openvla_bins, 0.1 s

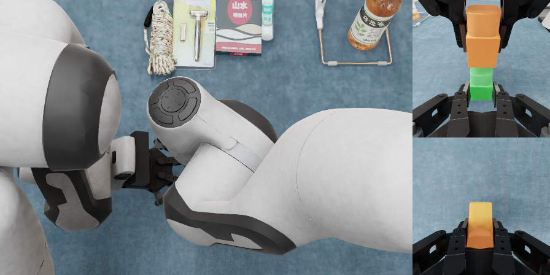R 9 49 939, 15 28 95, 6 95 -29, 29. L -22 70 1003, 87 11 48, 5 95 -31, 29. Camera 1001, 0 -31 -95

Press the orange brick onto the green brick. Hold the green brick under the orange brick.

128 129 131 128 128 128 1 128 128 128 128 128 128 2
